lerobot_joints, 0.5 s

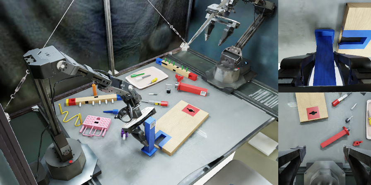R joints -2 -50 28 1 85 -1, 0 -286 302, -1 43 -90, 100 1 -1, 63. L joints -1 -2 45 -41 47 -74, -120 181 65, -49 -10 -87, 18 -98 1, 32. Camera -573 586 755, 63 -49 -60, -62 -79 0
{"right_j1.pos": -2.1, "right_j2.pos": -50.3, "right_j3.pos": 28.1, "right_j4.pos": 1.2, "right_j5.pos": 84.9, "right_j6.pos": -1.2, "right_grip.pos": 100, "left_j1.pos": -1.0, "left_j2.pos": -1.8, "left_j3.pos": 44.7, "left_j4.pos": -40.9, "left_j5.pos": 47.4, "left_j6.pos": -74.1, "left_grip.pos": 51}

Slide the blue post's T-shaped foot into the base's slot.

{"right_j1.pos": -2.1, "right_j2.pos": -50.3, "right_j3.pos": 28.1, "right_j4.pos": 1.2, "right_j5.pos": 84.9, "right_j6.pos": -1.2, "right_grip.pos": 100, "left_j1.pos": -0.6, "left_j2.pos": 0.8, "left_j3.pos": 42.8, "left_j4.pos": -41.2, "left_j5.pos": 47.7, "left_j6.pos": -73.8, "left_grip.pos": 0}
